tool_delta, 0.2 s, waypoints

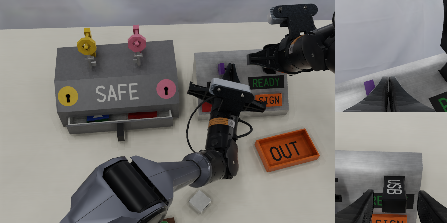R 229 593 512, -4 82 57, 100 0 6, 46. L 135 629 517, 19 -4 98, 97 18 -18, 0. Camera 729, 0 84 55, 100 0 0

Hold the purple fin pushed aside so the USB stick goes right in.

R495500493500498499501 L532497492497498497500
